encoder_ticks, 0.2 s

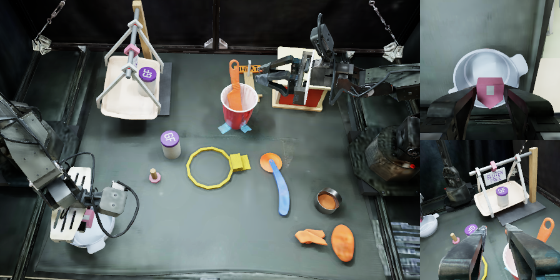R joints -14 -31 61 3 -23 9, 89 -106 260, 25 96 -14, 94 -28 -20, 22. L joints -46 -8 38 0 59 -46, -196 282 90, -1 0 -100, -100 2 1, 36. Camera -427 -3 812, 52 1 -85, 3 -100 0
1889,1697,2736,2087,1791,2150,22,1528,1952,2478,2049,2715,1527,36

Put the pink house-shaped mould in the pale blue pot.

1889,1697,2736,2087,1791,2150,22,1518,1938,2500,2050,2705,1515,0
